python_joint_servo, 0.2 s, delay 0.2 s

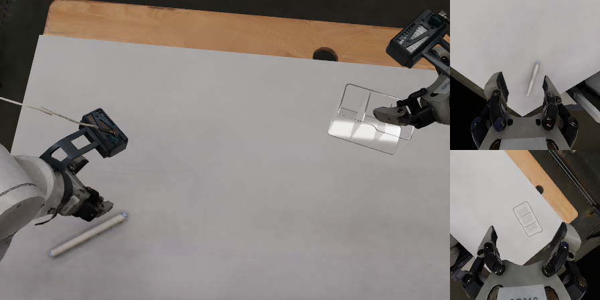R joints -49 -41 59 -99 -23 -17 77, 509 -210 217, 42 45 -79, 74 -67 1, 112. L joints 92 -54 -78 -120 46 -15 -87, 346 239 97, 24 -22 -95, -66 -75 0, 73. Camera 168 13 921, 30 3 -95, 10 -100 0
right.servo_j([-0.856, -0.712, 1.034, -1.731, -0.407, -0.303, 1.342])
right.gripper.move(0.112)
left.servo_j([1.604, -0.934, -1.367, -2.097, 0.800, -0.263, -1.517])
left.gripper.move(0.073)

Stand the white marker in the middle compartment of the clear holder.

right.servo_j([-0.668, -0.791, 0.821, -1.478, -0.348, -0.577, 1.370])
right.gripper.move(0.106)
left.servo_j([1.331, -0.810, -0.945, -1.997, 0.754, -0.168, -1.531])
left.gripper.move(0.055)
